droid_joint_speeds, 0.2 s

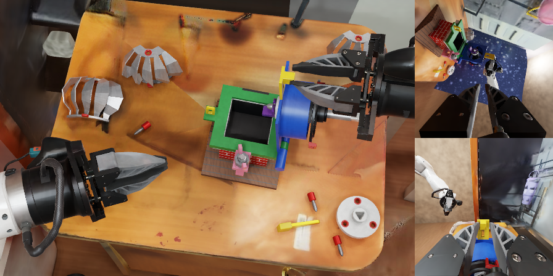R joints -33 -37 -2 -68 73 -32 54, 459 -116 249, 23 97 -13, 97 -23 1, 23. L joints 46 -27 3 -89 -140 37 -39, 348 77 230, 27 -96 -3, 28 4 96, 11. Camera 95 19 924, 39 -1 -92, -2 -100 0

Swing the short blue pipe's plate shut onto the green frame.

[0.01, -0.03, -0.01, -0.03, -0.01, 0.07, -0.07, 0.73, 0.00, 0.00, 0.00, 0.00, 0.00, 0.00, 0.00, 0.87]
